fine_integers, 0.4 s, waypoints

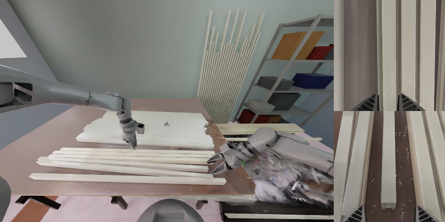R 351 -247 44, 3 54 -84, 100 -6 0, 56. L 471 255 85, 0 0 -100, -100 4 0, 21. Base. Camera 52 26 652, 84 0 -54, 0 -100 0
35113,-24712,4396,-19521,-18483,-5805,5593,47061,25547,8473,21755,-22652,9,2134,0,0,0

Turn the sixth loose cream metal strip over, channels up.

35541,-25463,5255,-19599,-18603,-5851,5033,46739,25284,8548,21801,-22579,-17,2400,0,0,2
